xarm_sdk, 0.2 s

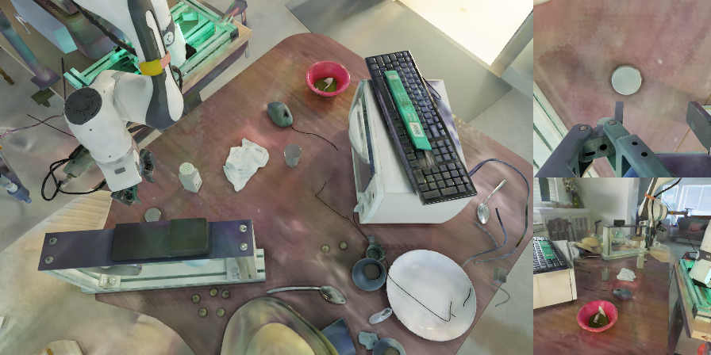R 308 -354 118, 2 -2 -100, -30 95 -2, 61. Camera 812 -442 965, -30 34 -89, 76 65 -1
arm.set_servo_cartesian([307.5, -354.1, 118.2, -178.9, 0.5, -162.2])
arm.set_gripper_position(593)

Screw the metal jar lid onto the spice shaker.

arm.set_servo_cartesian([313.1, -365.5, 78.1, -180.0, -0.1, -160.3])
arm.set_gripper_position(598)
